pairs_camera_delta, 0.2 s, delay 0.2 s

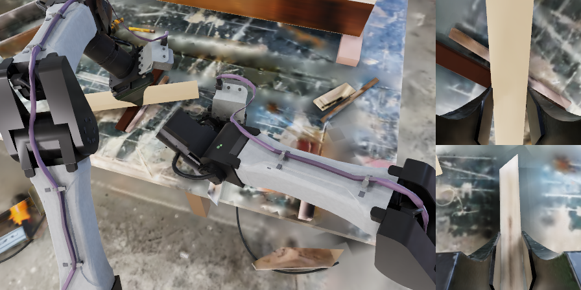R 24 -25 678, 21 -48 85, 97 18 -14, 23. L -188 -124 741, 47 35 81, 12 88 -45, 39. Camera 624, -4 -46 -89

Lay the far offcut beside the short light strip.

R: position x=+5 y=-13 z=+3 rotation rx=+4.7 ry=+1.9 rz=+2.4 grip=-23 | L: position x=-3 y=-26 z=-36 rotation rx=+5.4 ry=-0.7 rz=+0.1 grip=-39
